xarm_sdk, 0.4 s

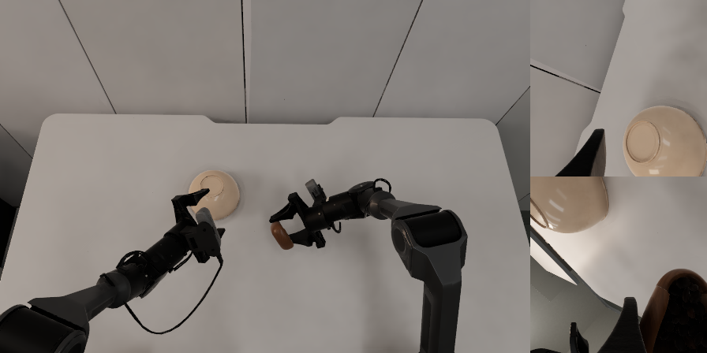R 336 -50 82, -7 83 -55, -58 -49 -66, 59. L 344 109 177, 71 -51 -49, -68 -30 -67, 93. Camera 24 14 1043, 42 -3 -91, -2 -100 2
right.set_servo_cartesian([335.8, -49.6, 81.9, -130.2, 30.9, -18.4])
right.set_gripper_position(505)
left.set_servo_cartesian([343.8, 108.9, 176.6, -126.1, -33.9, -103.4])
left.set_gripper_position(795)

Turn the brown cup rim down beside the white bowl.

right.set_servo_cartesian([331.3, -43.9, 87.8, -131.2, 41.6, -25.0])
right.set_gripper_position(156)
left.set_servo_cartesian([314.6, 57.6, 165.6, -129.7, -42.2, -107.2])
left.set_gripper_position(798)
